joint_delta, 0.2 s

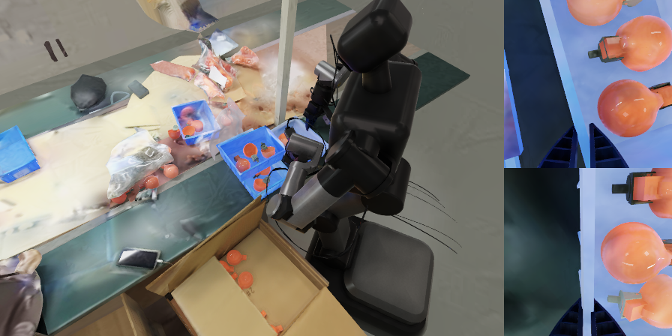R joints -36 -93 75 -132 128 -39 4, 215 -279 100, 10 20 -98, 48 85 22, 5. L joints -32 26 -68 -122 -160 -74 -134, 213 -85 98, 21 -47 -86, -68 -70 22, 9. Camera 49 744 1148, 24 -54 -81, -91 -41 0

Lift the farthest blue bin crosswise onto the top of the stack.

R495492496493496500497495 L497503504491504494500491
